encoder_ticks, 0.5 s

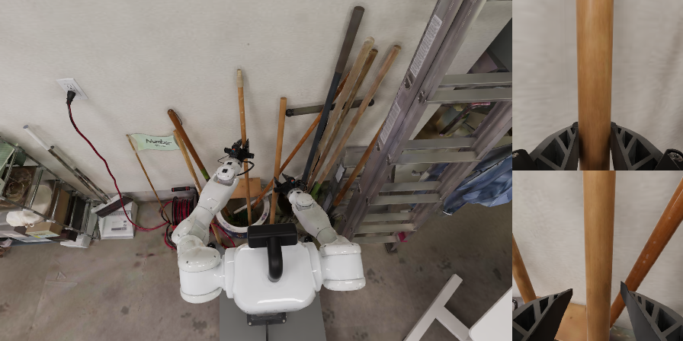R joints -77 -72 57 -59 33 -2 3, 554 -109 663, 85 35 -39, 31 -93 -17, 49. L joints 55 -70 -43 -63 -44 -1 4, 670 63 857, 91 -37 -18, -37 -93 8, 20. Camera -143 42 2003, 49 -2 -87, -6 -100 -1
1172,1228,2699,1375,2429,2022,2083,49,2679,1250,1556,1330,1545,2039,2099,20

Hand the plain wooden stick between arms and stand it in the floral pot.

1268,1160,2686,1552,2416,1980,2120,50,2687,1258,1555,1308,1544,2049,2111,41
